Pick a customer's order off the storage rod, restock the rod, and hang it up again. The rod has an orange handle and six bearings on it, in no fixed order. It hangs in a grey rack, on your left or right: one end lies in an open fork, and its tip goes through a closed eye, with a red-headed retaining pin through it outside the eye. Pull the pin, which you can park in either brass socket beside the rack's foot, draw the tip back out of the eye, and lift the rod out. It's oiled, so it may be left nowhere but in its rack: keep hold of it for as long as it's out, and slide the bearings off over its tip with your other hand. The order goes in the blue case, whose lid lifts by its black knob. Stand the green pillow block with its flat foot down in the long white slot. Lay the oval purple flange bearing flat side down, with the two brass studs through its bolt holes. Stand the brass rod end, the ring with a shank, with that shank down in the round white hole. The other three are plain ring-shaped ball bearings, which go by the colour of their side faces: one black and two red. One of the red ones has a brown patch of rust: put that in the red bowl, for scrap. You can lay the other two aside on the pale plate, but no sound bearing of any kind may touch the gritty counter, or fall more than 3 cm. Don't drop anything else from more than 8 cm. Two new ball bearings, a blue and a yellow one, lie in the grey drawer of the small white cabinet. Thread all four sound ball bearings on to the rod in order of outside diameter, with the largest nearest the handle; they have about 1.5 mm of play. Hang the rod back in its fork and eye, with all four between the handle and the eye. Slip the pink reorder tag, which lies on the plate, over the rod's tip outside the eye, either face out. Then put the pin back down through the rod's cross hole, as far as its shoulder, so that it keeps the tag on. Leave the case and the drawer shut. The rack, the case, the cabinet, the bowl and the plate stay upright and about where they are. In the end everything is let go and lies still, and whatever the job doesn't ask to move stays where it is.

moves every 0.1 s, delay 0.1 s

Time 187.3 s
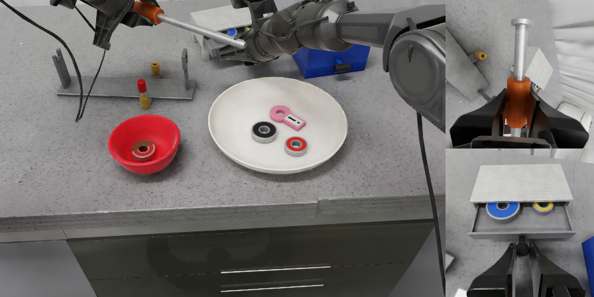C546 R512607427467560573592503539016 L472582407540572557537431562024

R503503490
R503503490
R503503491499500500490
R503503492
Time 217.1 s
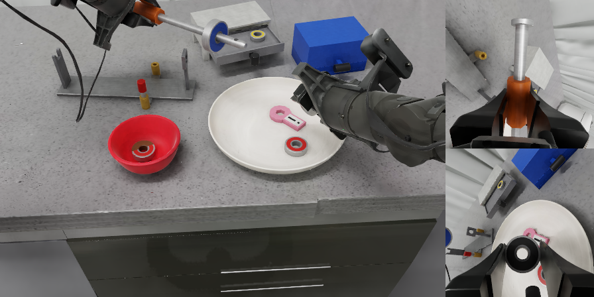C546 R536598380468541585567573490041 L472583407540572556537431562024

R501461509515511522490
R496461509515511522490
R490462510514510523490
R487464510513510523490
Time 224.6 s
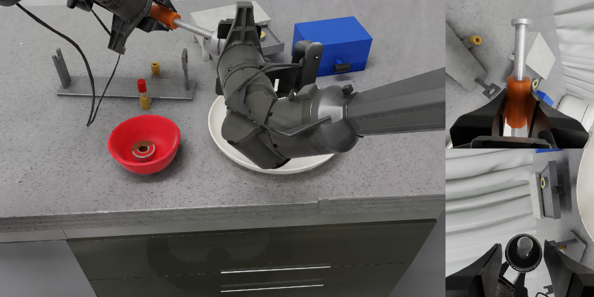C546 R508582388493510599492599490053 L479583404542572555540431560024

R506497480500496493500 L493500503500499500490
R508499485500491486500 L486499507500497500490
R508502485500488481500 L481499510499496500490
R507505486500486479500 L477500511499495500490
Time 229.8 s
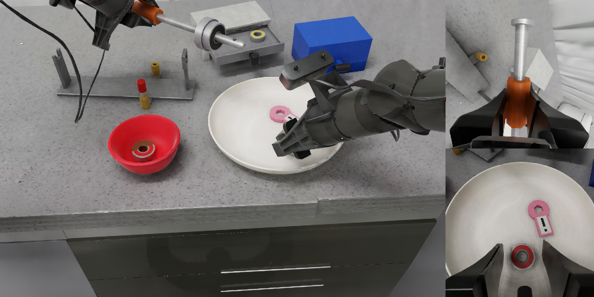C546 R526611374456572554580503560049 L472583407539572557537431562024

R501507499
R501507499498499499500
R501508499
R501510499497500499500
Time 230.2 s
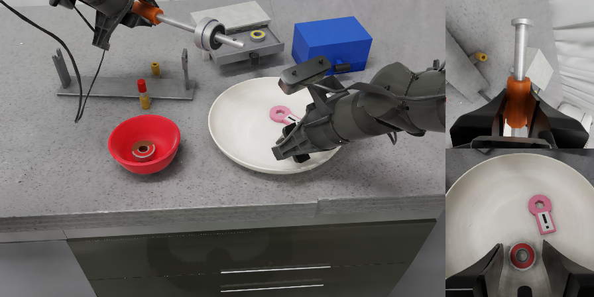C546 R526614374457573552580504560049 L472583407539572557537431562024

R500510499497500499500
R501507499
R501503499
hold
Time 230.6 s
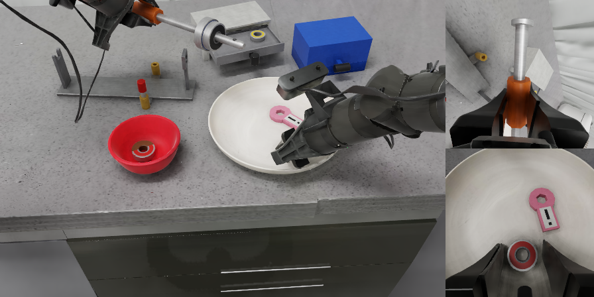C546 R526617374457575550580505560049 L472583407539572557537431562024

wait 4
R500500499500500499494
R500500499500500500494
hold
hold
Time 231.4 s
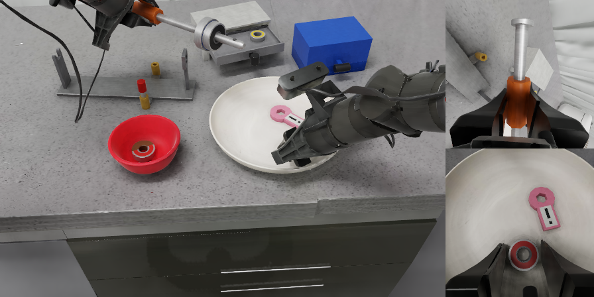C546 R526617374458575550580505560044 L472583407539572557537431562024

hold
hold
R500500499500500500460
R500500499500500500460
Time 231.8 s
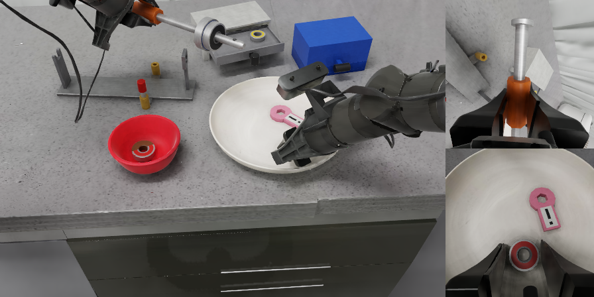C546 R526617374457575550580505560035 L472583407539572557537431562024

R500501499500500500465
R500501499500500500465
R500500499500500500465
hold
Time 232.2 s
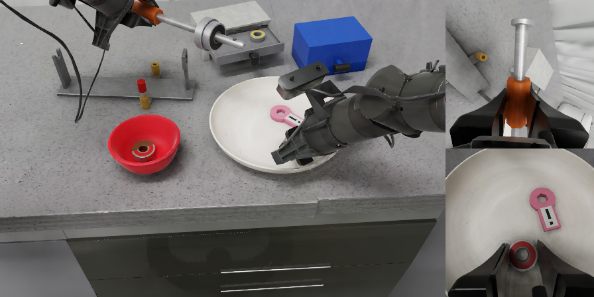C546 R526617374457575550580505560035 L472583407539572557537431562024

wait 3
R500492500
R500483500
R499475500
R499469502
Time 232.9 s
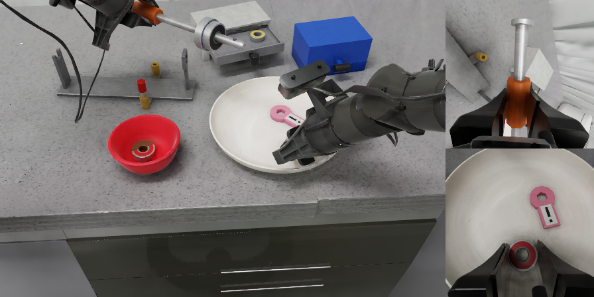C546 R526615373458576550580505560035 L472583407539572557537431562024

R498472503502505505490
R498477504504511510490
R498480505505515514490
R499482506506517516490
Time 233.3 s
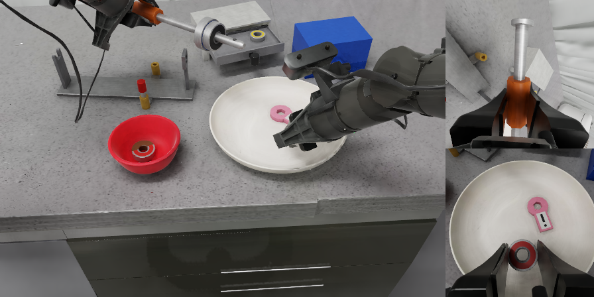C546 R527607373457572554584510553035 L472583407539572557537431562024

R498482506506517518490
R497481507506517519490
R497480508506517519490
R498480508505517519490
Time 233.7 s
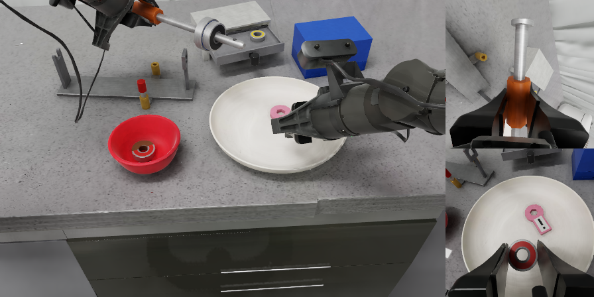C546 R527602374455562565589525538035 L472583407539572557537431562024

R498480508505517519490
R498480508505516519490
R497480508505516520490
R497479509505515520490
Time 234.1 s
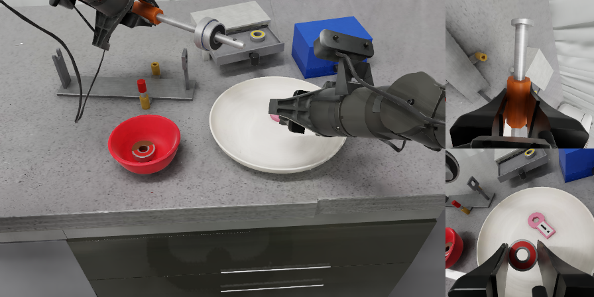C546 R527598374456552573588542523035 L472583407539572557537431562024

R498479509505515521490
R498480510505514521490
R498480510505514521490
R497479510505513521490
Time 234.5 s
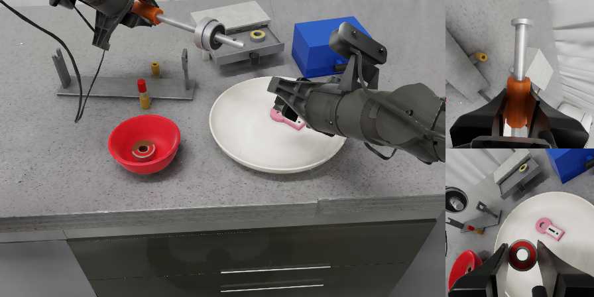C546 R527594376458542581578562508035 L472583407539572557537431562024

R496478510506511520490
R496477510506511520490
R495477510506511520490
R495477510506511520490
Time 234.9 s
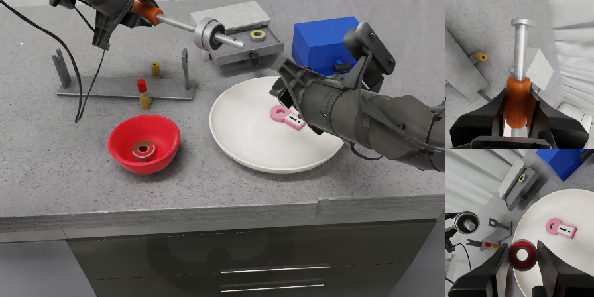C546 R525590377461532586562578499035 L472583407539572557537431562024

R495478511506511520490
R495480512505511520490
R494482513504511520490
R493482513504510520490
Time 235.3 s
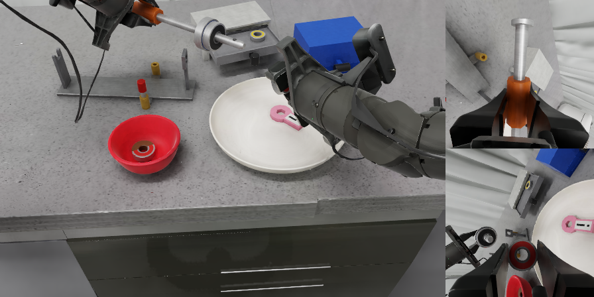C546 R524587378465524591541591492035 L472583407539572557537431562024

R492481514505510520490
R490478515506510521490
R489478515507509519490
R490479514507508517490
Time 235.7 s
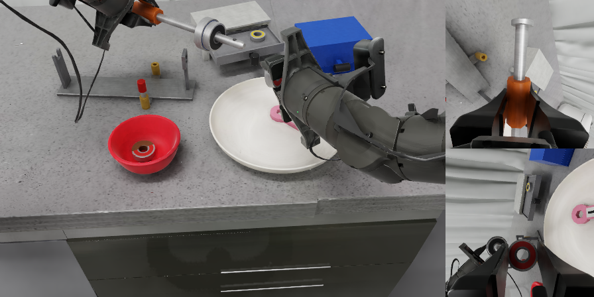C546 R522586380471519594520597486035 L472583407539572557537431562024

R491480512506507514490
R491482511506506512490
R490483511507505511490
R490483511507505511490
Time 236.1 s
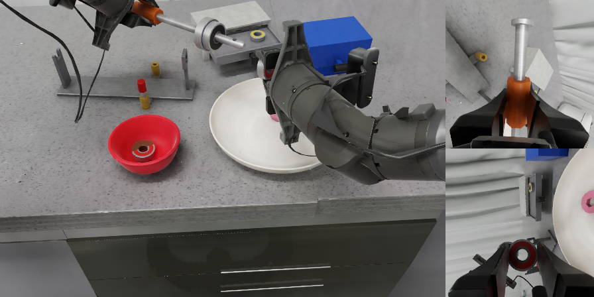C546 R520586382477516596500599484035 L472583407539572557537431562024

R491483510507504509490
R493482508507502504490
R495483506507501501490
R495483505507500499490
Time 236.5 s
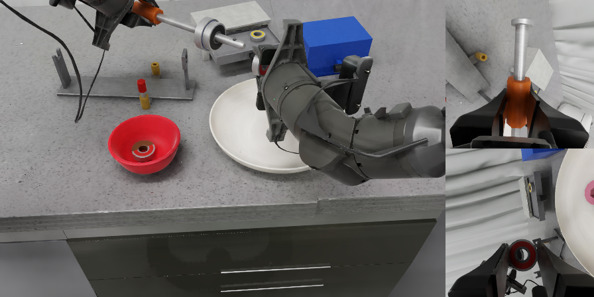C546 R518586383481515597491598483035 L472583407539572557537431562024

R495484505507499498490
R494484505508499498490
R495486503507499498490
R497490502505499498490
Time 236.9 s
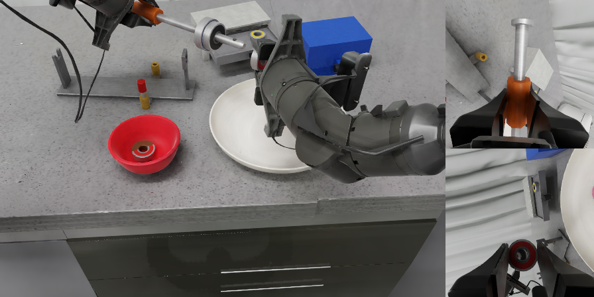C546 R518583384481510598491599488035 L472583407539572557537431562024

R498495501
R499498500
hold
hold
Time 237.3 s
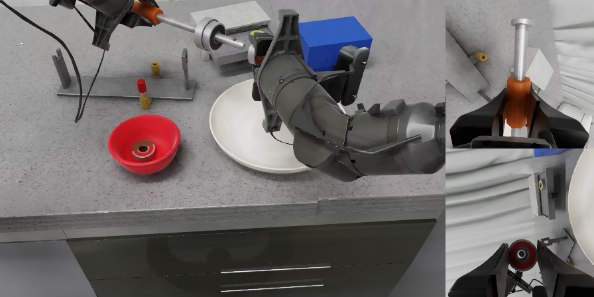C546 R517581385480508598492599490035 L472583407539572557537431562024

hold
L504500498
L507500496500502500490
L510500495
L513500494500503500490
L514500493499503500490
L513500494500503500490
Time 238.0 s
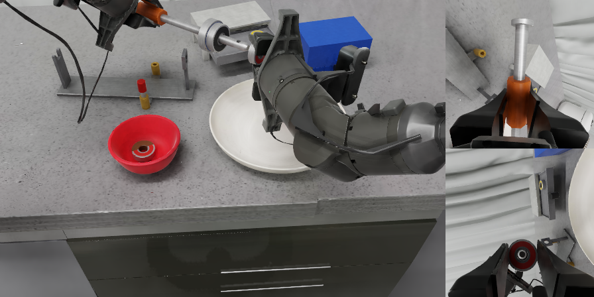C546 R517581385480508598492599490035 L474583406540572556538431562024

L510500495
L510501495500502500490
L510501495
L510501495500502500490
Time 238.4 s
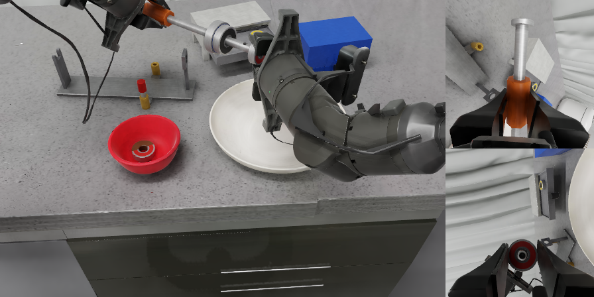C546 R517581385480508598492599490035 L477583405542572555539431561024

L507501496
L505501497
L505501497
L505501497
L505501497
L504501497
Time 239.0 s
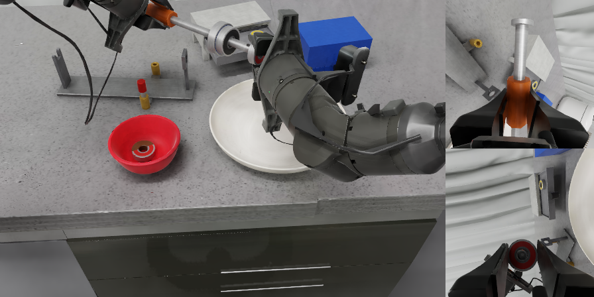C546 R517581385480508598493599490035 L478583405542572555540431560024

L502501499
hold
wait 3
R497501502499503501490
R493502503499506501490
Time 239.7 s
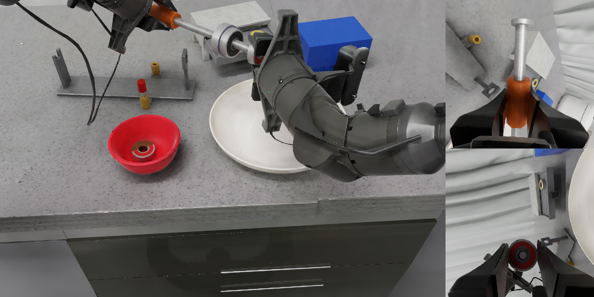C546 R517581385480509598493599490035 L479583404543572554540431560024

R488501510500506501490
R484500516500504501490
R481500519
R479500520
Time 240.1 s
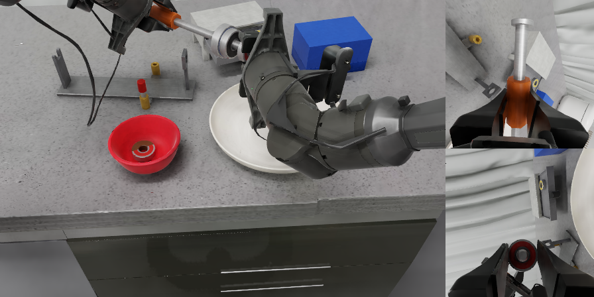C546 R512582389486508599492599490035 L479583404542572554540431560024

R486499513
R493499506
R497499502
R498499501
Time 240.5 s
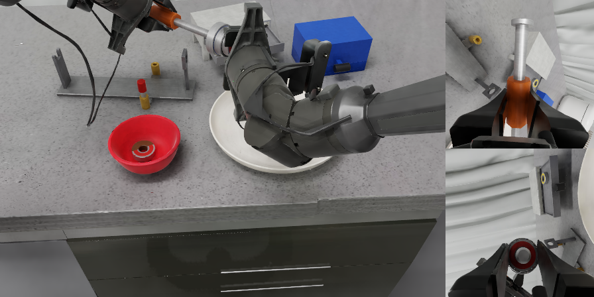C546 R509582392486508599492599491035 L479583404542572554540431560024

R498498500500500501514
R499498500500500501513
R499499500500500501511
hold
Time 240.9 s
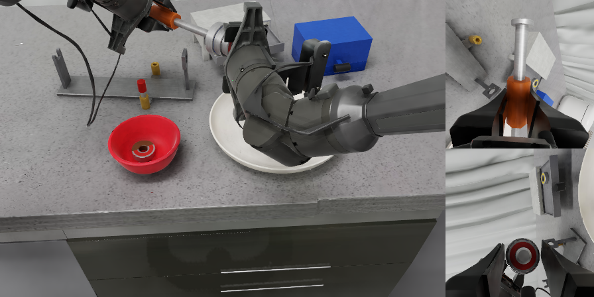C546 R509582392486508599492599490046 L479583404542572554540431560024

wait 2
R502498485
R504497470
R504497473
R510496475500494494500 L492499503500499500490
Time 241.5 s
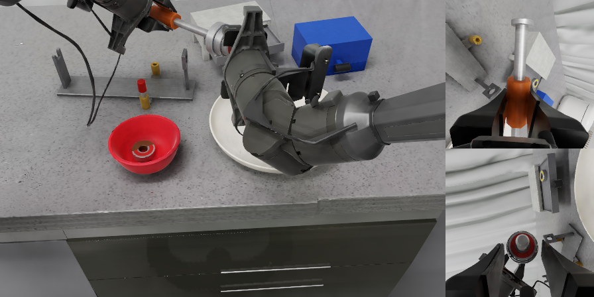C546 R508581386485508599490599490047 L479583404542572554540431560024

R513496475500488489500 L485500507500497500490
R519497478501486484500 L480500509500496500490
R523499484502486480500 L477499511500495500490
R523504503501490477500 L485500507500497500490
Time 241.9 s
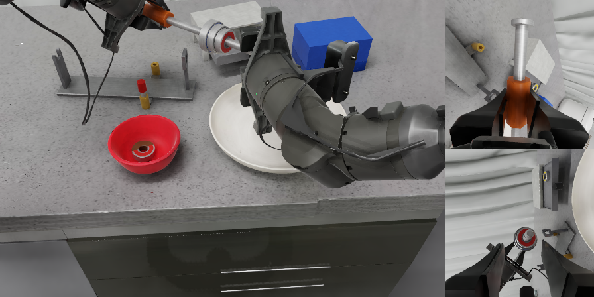C546 R515577380475508597503600493047 L474583406540572556538431562024

R520508519499493475500 L493500503
R515512530497494474495 L498500501
R511511534497494475495
R508513535497494475500
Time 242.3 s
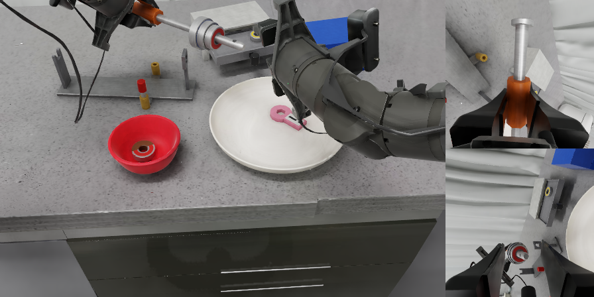C546 R521577388471514595529596495043 L472583407539572557537431562024

R507514535496493476500
R506513535496493477500
R506512534496492478500
R506511533496492479500
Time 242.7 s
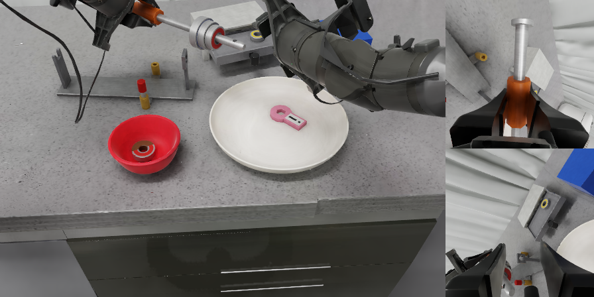C546 R522580400467524591554584497043 L472583407539572557537431562024

R506510532496492480500
R506509531496492480500
R506508531497492481500
R506507530497491482500
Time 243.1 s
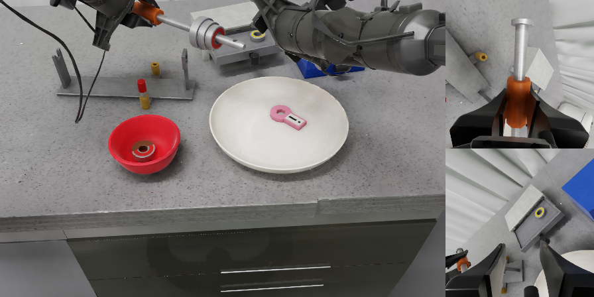C546 R522584411464536586574567502043 L472583407539572557537431562024

R505506529498491482500
R504504528498490483500
R503503527498491485500
R502503526498491485500
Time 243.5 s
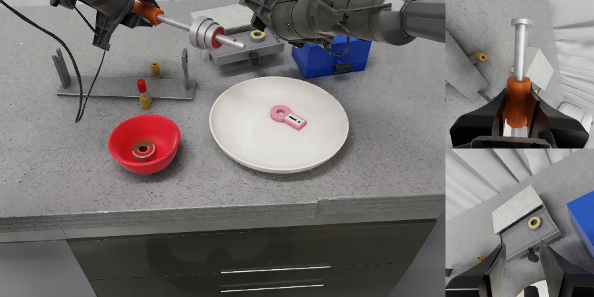C546 R521589421463546580587548512043 L472583407539572557537431562024

R501503525498491484500
R501503524498491484500
R500502523498491484500
R501496514499495491500
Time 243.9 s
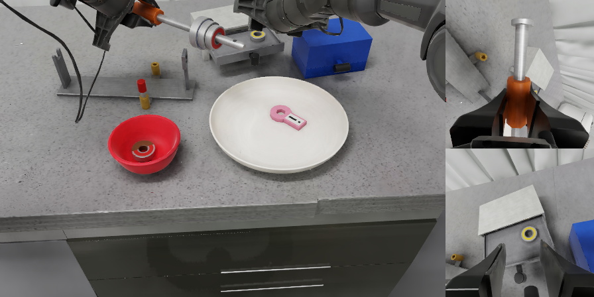C546 R520594430464555575593530522043 L472583407539572557537431562024

R500495511500495492500
R498493510500495493500
R497491511501495493500
R498489505501497497500
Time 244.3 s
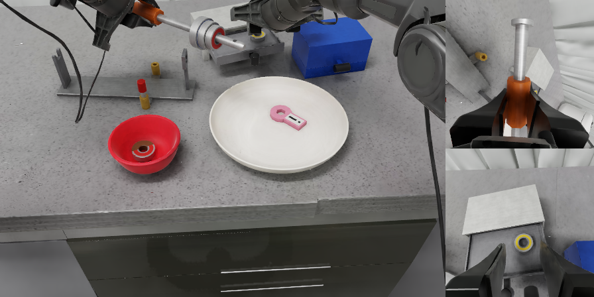C546 R519598436467562571594515531043 L472583407539572557537431562024

R497488503501498498500
R495486503501498499500
R494486503501498498500
R494487502501498498500
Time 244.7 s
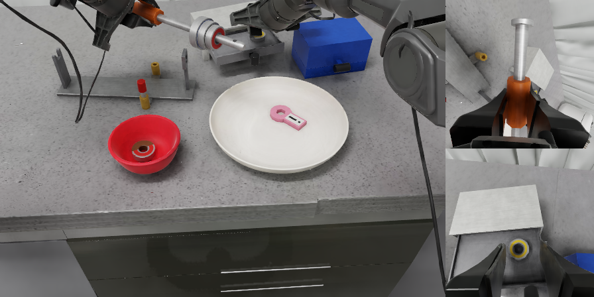C546 R519601439469565570594508534043 L472583407539572557537431562024

R494486502501497498500
R494486502501497499500
R494484499
R495482497
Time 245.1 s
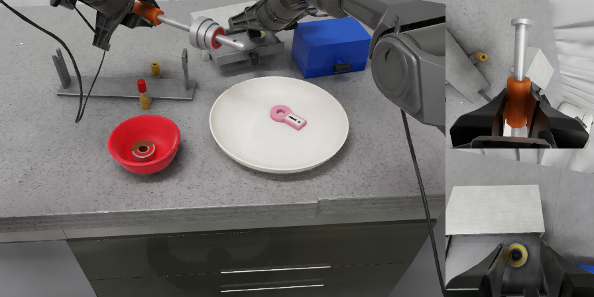C546 R518603441471567568593502538043 L472583407539572557537431562024

R495480496501500504500
R495478495502501504500
R495478495502501505500
R495478495502501505500
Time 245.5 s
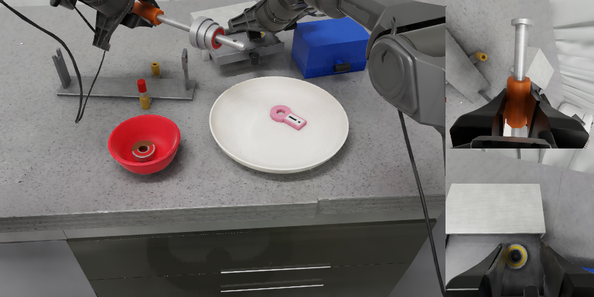C546 R518603441471568568592500539043 L472583407539572557537431562024

R496480495501501505500
R497485496501501504500
R498491498500501503500
R499496500
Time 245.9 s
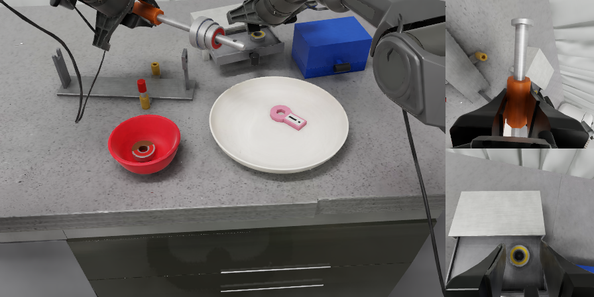C546 R517598440469566569592503538043 L472583407539572557537431562024

hold
hold
hold
hold
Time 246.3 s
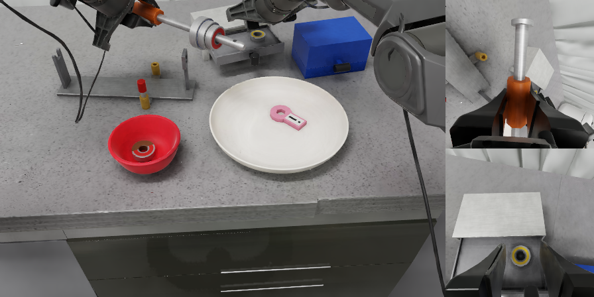C546 R517597440469566569592504538043 L472583407539572557537431562024

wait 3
R500502500
R499506500
R497509500
R498514500498500499500
R498517500
R499518500497500499500
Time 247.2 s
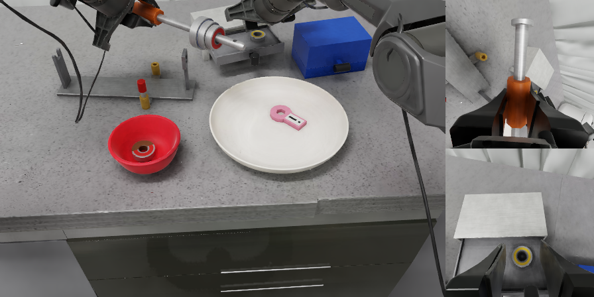C546 R517598440469566568593504538043 L472583407539572557537431562024

R500514500
R501513501
R501512500498500499500
R500513500
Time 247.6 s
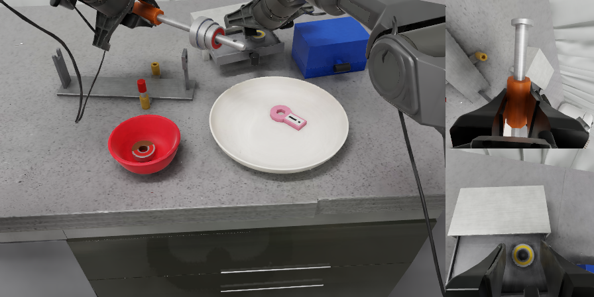C546 R516602440469568567593505537043 L472583407539572557537431562024

R500514500498499498500
R500512500
R501509500
R501506500
